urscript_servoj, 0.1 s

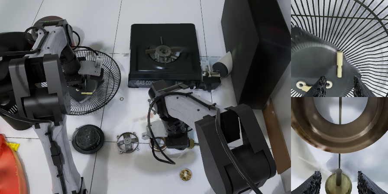R joints 29 99 59 -56 14 -65, 247 -90 28, 2 -26 -96, 100 7 0, 44. L joints 16 124 104 -71 10 99, 402 265 65, 1 -17 -99, -99 -10 0, 33. Camera -96 -17 779, 55 7 -83, 12 -99 0
servoj([0.5011, 1.7223, 1.0225, -0.9758, 0.2410, -1.1326]) # right
rq_move(137) # right
servoj([0.2736, 2.1593, 1.8077, -1.2430, 0.1726, 1.7358]) # left
rq_move(167) # left

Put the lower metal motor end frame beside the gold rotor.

servoj([0.5006, 1.7192, 1.0319, -0.9883, 0.2370, -1.1324]) # right
rq_move(136) # right
rq_move(168) # left
